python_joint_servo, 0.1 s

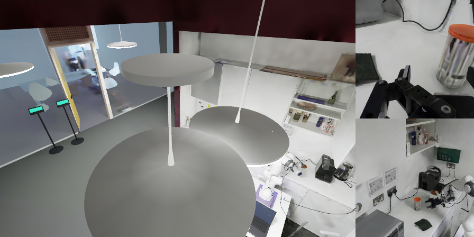R joints -11 -7 -19 -150 96 115 32, 509 -58 94, 74 63 -26, 66 -74 9, 88. Camera -2002 22 2045, 65 54 -53, 64 -77 0
arm.servo_j([-0.190, -0.125, -0.336, -2.624, 1.671, 2.010, 0.563])
arm.gripper.move(0.088)

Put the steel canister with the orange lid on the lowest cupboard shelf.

arm.servo_j([-0.210, -0.068, -0.360, -2.611, 1.815, 2.025, 0.575])
